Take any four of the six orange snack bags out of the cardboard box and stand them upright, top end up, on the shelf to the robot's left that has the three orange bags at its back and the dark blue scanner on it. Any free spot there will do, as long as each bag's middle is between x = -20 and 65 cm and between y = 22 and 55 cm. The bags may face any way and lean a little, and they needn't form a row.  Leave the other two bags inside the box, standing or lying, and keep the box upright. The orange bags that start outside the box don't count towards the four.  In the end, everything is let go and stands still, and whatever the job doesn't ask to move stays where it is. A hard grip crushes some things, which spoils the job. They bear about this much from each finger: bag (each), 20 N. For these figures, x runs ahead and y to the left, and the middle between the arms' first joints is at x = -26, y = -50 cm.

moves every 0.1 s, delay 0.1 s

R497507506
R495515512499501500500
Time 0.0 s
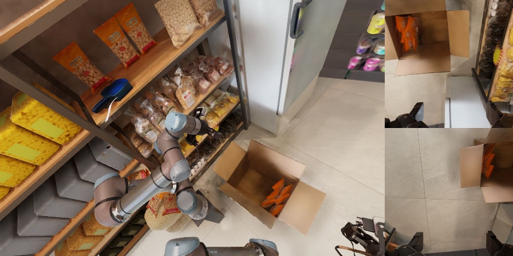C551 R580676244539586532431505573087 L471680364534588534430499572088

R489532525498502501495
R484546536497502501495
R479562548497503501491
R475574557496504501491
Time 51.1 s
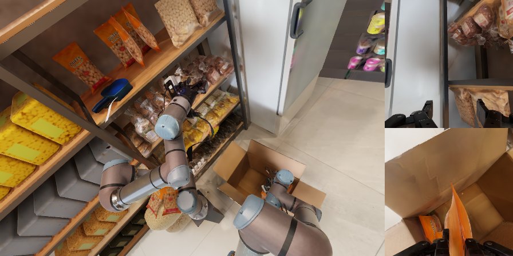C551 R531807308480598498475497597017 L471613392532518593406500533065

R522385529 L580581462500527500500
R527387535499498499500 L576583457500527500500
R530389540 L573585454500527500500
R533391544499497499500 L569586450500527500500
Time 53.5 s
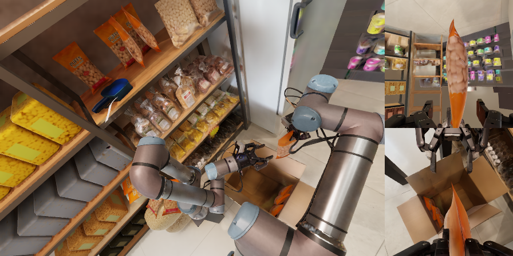C551 R558695344481598495469499595017 L532702335594518530469500595065

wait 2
L508501504
L515503507501499499500
L532505514
L545508520502499498500
L556510523
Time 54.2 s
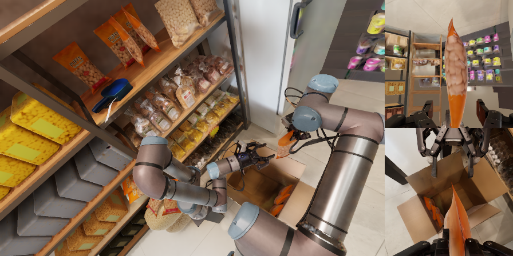C551 R558695344481598495469499595017 L535703337594517531469500595065

L563511525
L558510522
L551509519
L536506513
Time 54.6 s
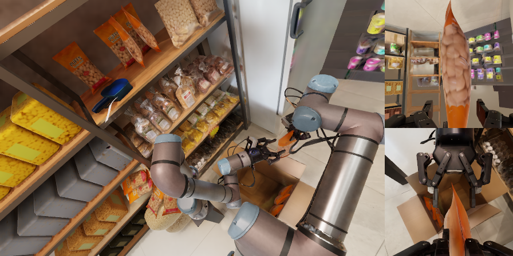C551 R558695344481598495469499595017 L549705342594516531468499595065

L523504508
L512502504
L506501502
L503500501
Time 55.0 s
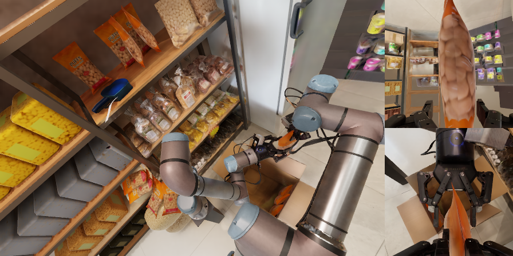C551 R558695344481598495469499595017 L556707345594516531468499595065

hold
hold
hold
hold
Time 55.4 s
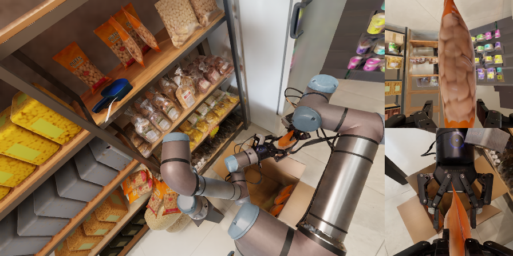C551 R558695344481598495469499595017 L556707345594516531468499595065

hold
L500500500500500500465
L500500500500500500465
L500500500500500500465
hold
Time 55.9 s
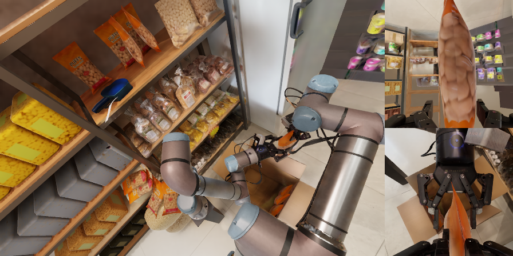C551 R558695344481598495469499595017 L557707345594515531468499595055

L500500500500500500475
L500500500500500500489
hold
hold
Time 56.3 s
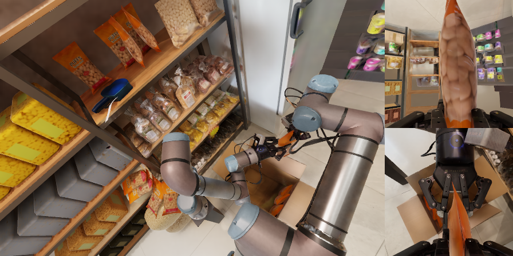C551 R558695344481598495469499595017 L557707345594515531469499595030

hold
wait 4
R500500500500500500519
R500499500500500500519
R500489500500500500519
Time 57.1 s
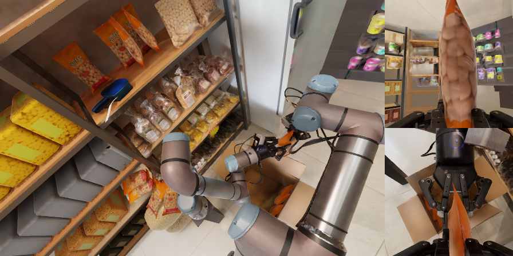C551 R558695344481598495469499595017 L557707345594515531468499595030

R500479500500500500519
R500459500500500500512
R500444500
R500442500
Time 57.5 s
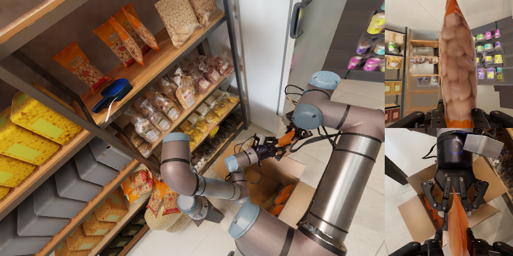C551 R558690344482598495469499595036 L557707345594515531468499595030

R500445500
R500462500
R500477500
R500489500
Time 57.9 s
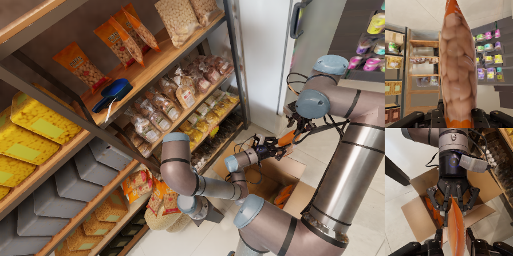C551 R558675344482598495469499595036 L557707345594515531468499595030

R500496500
hold
R500502501
R500503501
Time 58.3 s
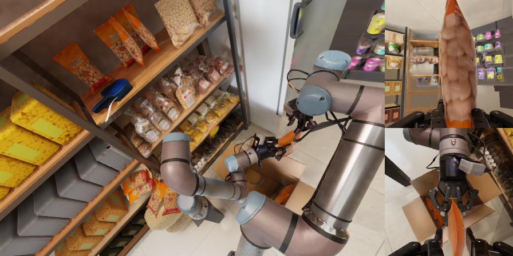C551 R558674344481598495469499595036 L557707345594515531468499595030

R500503501
R500502500
R500502500
hold
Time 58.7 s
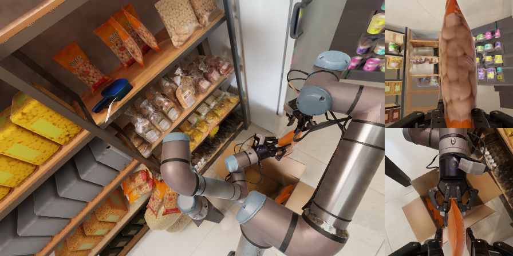C551 R558675344481598494469499595036 L557707345594516531468499595030

hold
R500497499
R500498499
hold
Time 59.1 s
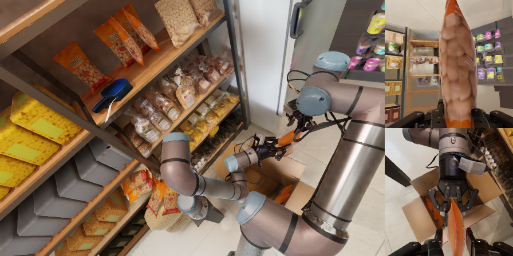C551 R558675344481598495469499595036 L557707345594516531468499595030

hold
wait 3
L497500509
L494500518
L487499538
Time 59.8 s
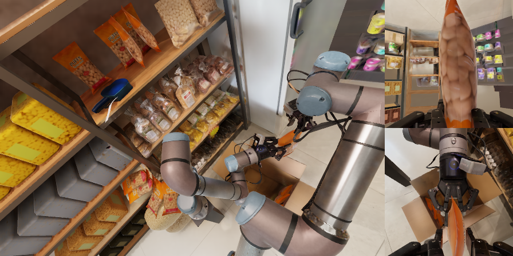C551 R558674344481598495469499595036 L556707345594516531468499595030

L481499556
L472493574
L466488586
R500510500500499498500 L459470587500495500500
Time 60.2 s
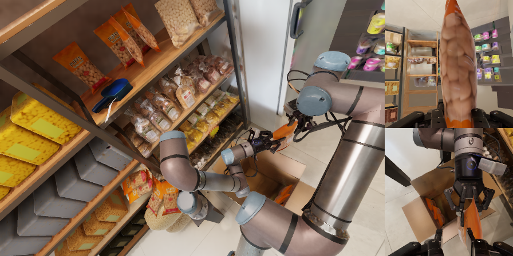C551 R558674344481598495469499595036 L551706360594516531468499595030

R499519498499498497500 L455455584499490500500
R499541495499496494500 L452435571499485500500
R497559492499493491500 L451419559499481500500
R497580489499491488500 L451409547500479500500
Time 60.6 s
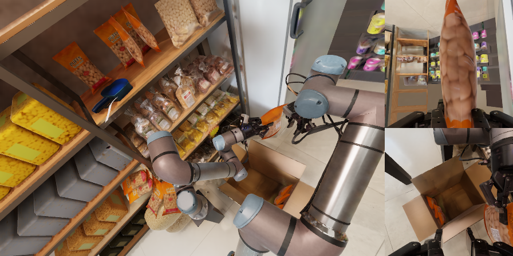C551 R558681343485599494467501594036 L541695379591516539460500592030

R496595486499489486500 L451403540500478500500
R495605484499488485500 L451399535500478500500
R495611483498488484500 L451398532500478500500
R495614483498488484500 L450397531500478500500
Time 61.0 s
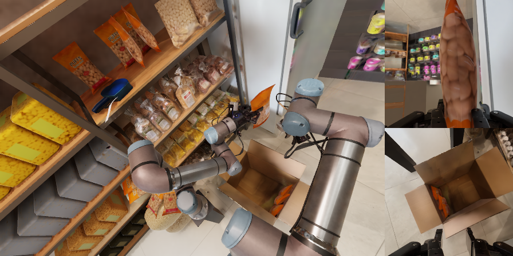C551 R558700341495600492460505591036 L531675388583516553446500584030

R495615483498488484500 L450397530500477500500
R495615483498488484500 L448398530499477500500
R495615482498487483500 L447398530499477500500
R495615483498487483500 L444399530499476500500
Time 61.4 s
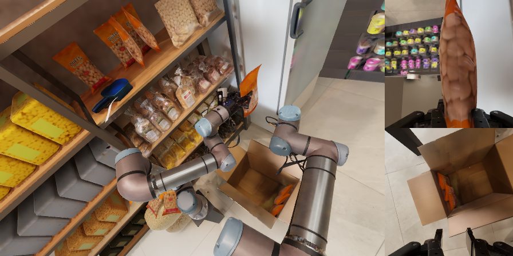C551 R557732337511599490451514586036 L518647397570517570429500571030

R495614483499487483500 L442400530500476500500
R496616484498487483500 L439402531500474500500
R497616484498487484500 L437404531500473500500
R498616485498487484500 L434406531500471501500
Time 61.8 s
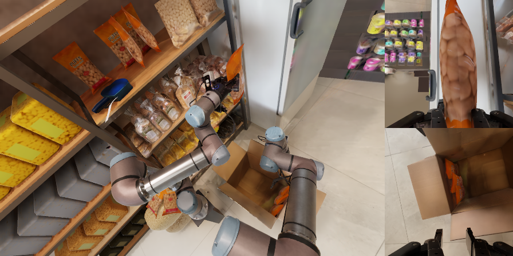C551 R556759333526596491445523580036 L505624405554518582416500555030

R498616486498487484500 L431408531500469502500
R499616487498489486500 L427411531500468502500
R499616488499491488500 L424414531500466503500
R500616489499494492500 L420418531501465503500
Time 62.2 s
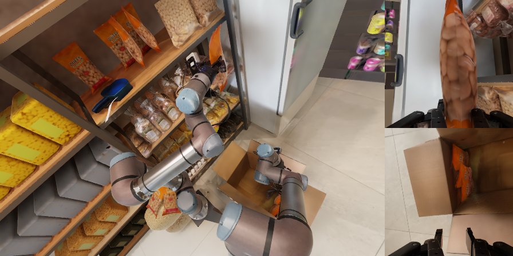C551 R557787331539592493440531574036 L489602413531518593405499531030

R500617490499496495500 L417420530501464503500
R501617491500498497500 L414423530501463503500
R502618492 L413425530501463503500
R503618493 L412429533501462503500
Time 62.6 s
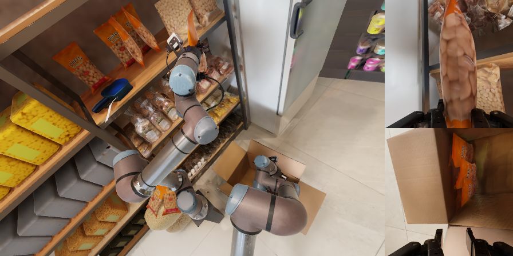C551 R557815329543590494439534572036 L469583421501518598400496501030

R505617494 L412432537501461503500
R506612495 L418445545501466503500
R506606496 L424456552501471502500
R505588497 L434474561500479502500
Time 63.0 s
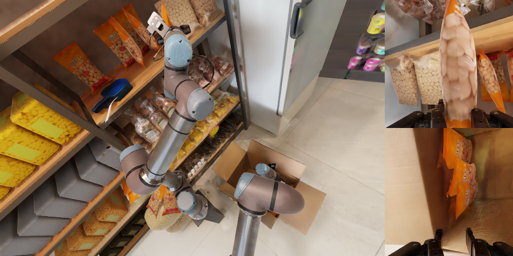C551 R558843328543590494439534572036 L449568431471518594404494471030

R503572497 L442488569500485501500
R502548498 L449499573500489500500
R501530498 L455506575500492500500
R500516499 L463508566500494500500
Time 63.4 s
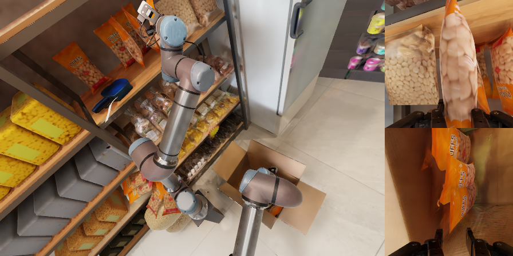C551 R559858328544590494439534572036 L437565445460517590409493460030

R500508499 L470508556500495500500
R500504499 L479506538500497500500
R500503499 L487504524
L493502513
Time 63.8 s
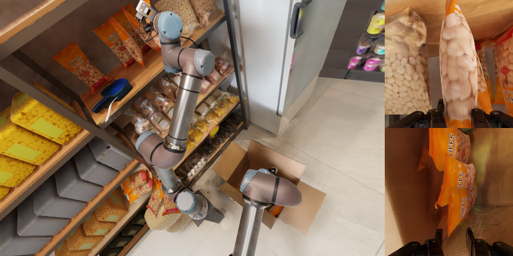C551 R559861327544590494439534572036 L429567460456518588410493456030

L497501506
L498500503
hold
hold
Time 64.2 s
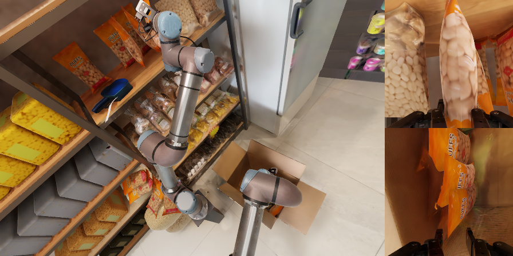C551 R559861327543590494439534572036 L428567461455518588411493456030

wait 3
R505508500 L501503499
R509516499 L501507499501500501500
R519533497 L502510499
R527547496 L501511497
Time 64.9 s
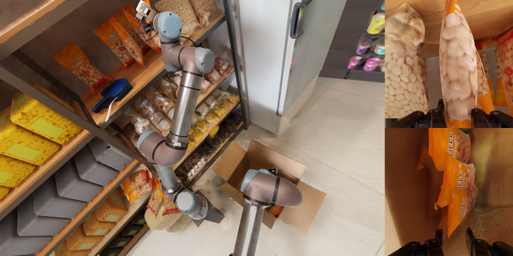C551 R560862327543590494439534572036 L428568462455517588411493456030

R530554495 L501509498
R530557495 L500507498
R525555496 L500504498501500501534
R519551497 L500502498501500501534
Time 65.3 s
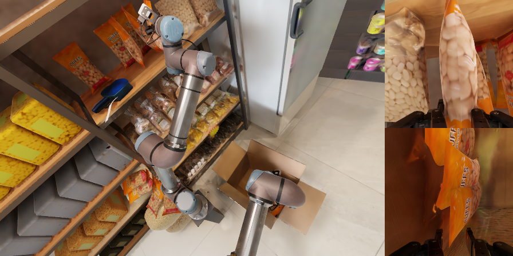C551 R567874326543590494439534572036 L428570462455516588411492456030

R513547499 L500500499501500500534
R507543501 L500500499501500500534
R502539503501501501500 L500499499500500500525
R499537506502501503500 L500500499500500500511
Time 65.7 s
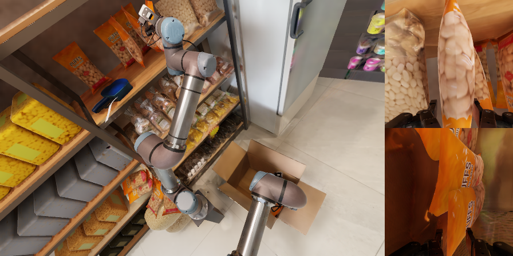C551 R570887326543590494439534572036 L428571461455515588411493456064

R495533509506502505500 L503500492
R492530512508502507500 L507500484
R490525513511502509500 L515500468
R490520513512502510500 L522500454
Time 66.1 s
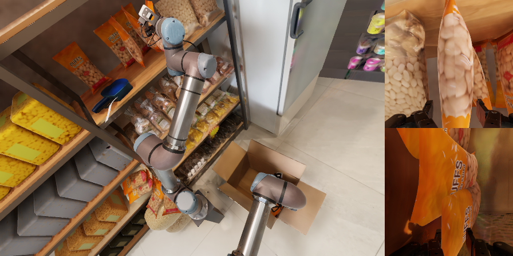C551 R569895328539592498439528574036 L429571459455515588411493456064

R491516512513502510500 L527500445
R492513511513502510500 L531500439
R494509508510502508500 L530499447500503499500
R496506504506501505500 L528499456500507498500
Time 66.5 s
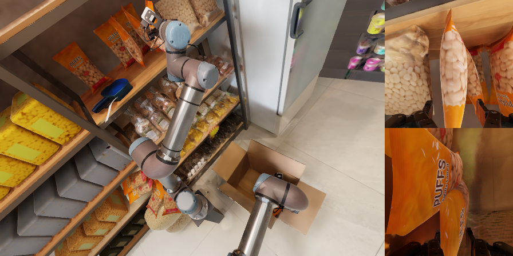C551 R567898331532595507439514578036 L436570445455516588411493456064

R497504502503501503500 L530497465501514496500
R499502500 L532496472501521494500
L531496479501523494500
L528496483501522494500
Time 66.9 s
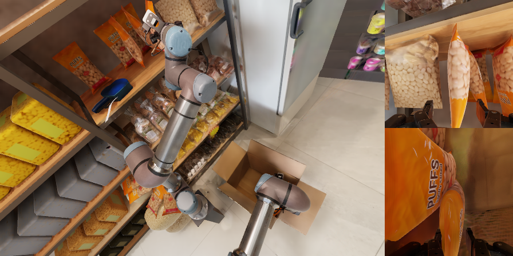C551 R567899332529595510439511578036 L443570437467517593406496467064

L520497489500516496500
L513498493500510497500
L508499497500506498500
L504499499500503499500
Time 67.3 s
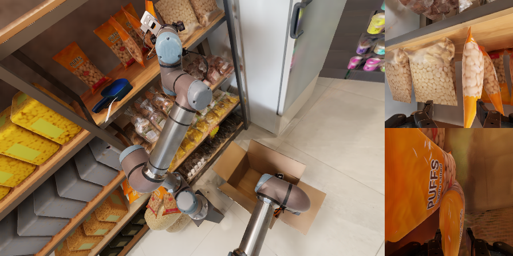C551 R567899332529595510439511578036 L448569434480517596402500479064

L503500500
hold
hold
hold
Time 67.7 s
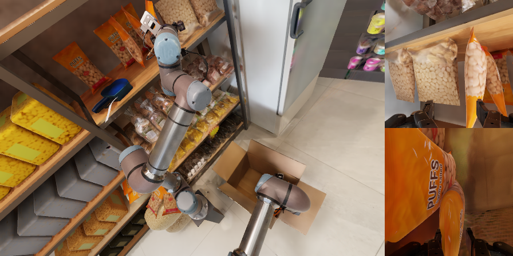C551 R567899332529595510439511578036 L448569434481517597402500481064

hold
R499500500500500500479
R499500500500500500479
R499500500500500500479
